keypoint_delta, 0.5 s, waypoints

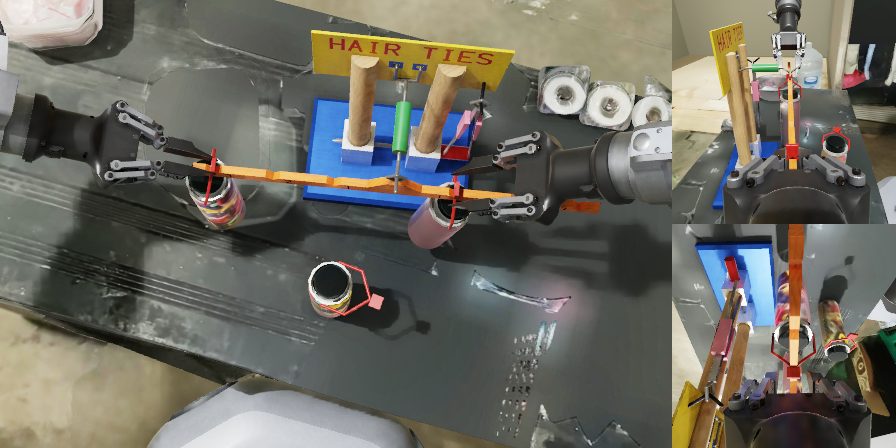R 135 863 235, -70 71 8, -12 -1 -99, 35. L -142 869 263, 91 41 -10, -10 -1 -99, 15. Camera 1134, 0 98 22, 100 0 0

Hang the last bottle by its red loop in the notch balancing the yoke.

R500455464508502514499502506 L500500500502500515499499485
